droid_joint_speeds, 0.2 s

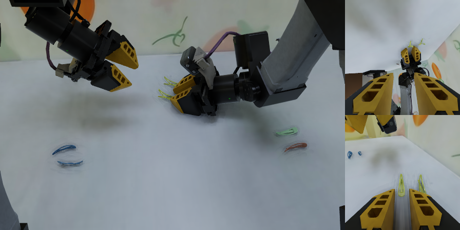R joints 12 126 50 36 -54 -34, 389 -12 13, 27 89 -38, 95 -30 -1, 23. L joints -4 117 85 -59 47 -70, 366 83 101, -6 -72 -69, 92 -30 24, 35. Camera -113 36 530, 65 -5 -76, -7 -100 0

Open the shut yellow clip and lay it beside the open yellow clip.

[-0.02, -0.04, -0.03, -0.02, -0.01, -0.01, 0.75, 0.00, 0.01, 0.00, 0.00, 0.00, 0.00, 0.62]
